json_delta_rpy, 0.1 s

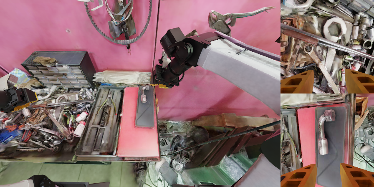R 391 -68 190, 26 35 -90, 0 -93 -36, 29. L 299 460 178, 47 -8 -88, 39 -87 29, 38. Camera 57 1 557, 61 1 -79, 1 -100 -1

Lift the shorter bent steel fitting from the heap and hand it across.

{"right": {"position": {"x": -0.1, "y": 0.4, "z": -0.1}, "grip": 0.31}, "left": {"position": {"x": -1.6, "y": 18.8, "z": -1.3}, "rotation": {"roll": -0.2, "pitch": 0.0, "yaw": -0.1}}}
